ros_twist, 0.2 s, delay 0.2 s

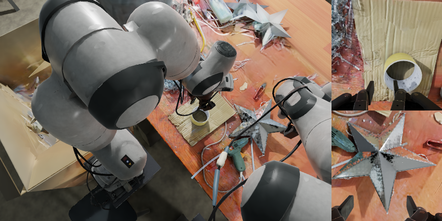R 553 -99 131, -1 3 -100, 91 41 0, 89. L 356 198 89, -17 -1 -99, 0 -100 1, 37. Camera 35 28 966, 22 25 -94, 75 -66 0

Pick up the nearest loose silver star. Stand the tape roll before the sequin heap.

right_twist: {linear: {x: 0.000, y: 0.000, z: -0.040}, angular: {x: -0.03, y: -0.03, z: 0.18}}
right_gripper: {position: 0.089}
left_twist: {linear: {x: 0.000, y: 0.000, z: 0.000}, angular: {x: 0.00, y: 0.00, z: 0.00}}
left_gripper: {position: 0.037}
